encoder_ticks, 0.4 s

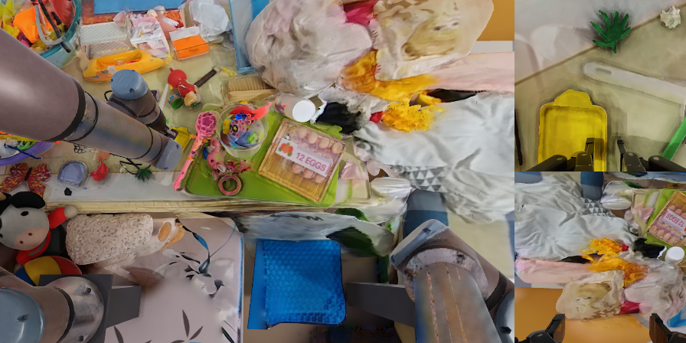R joints 45 -127 110 -95 -71 -41, 376 -478 634, 49 -2 -87, -1 100 -2, 87. L joints 62 -44 120 -166 -90 -2, 503 308 19, 0 0 -100, 42 91 0, 24. Camera 80 4 958, 31 0 -95, 0 -100 0
2565,605,3295,968,1246,1578,87,2758,1546,3418,158,1025,2024,24

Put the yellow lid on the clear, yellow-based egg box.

2565,605,3295,968,1246,1578,88,2758,1545,3418,159,1025,2024,0
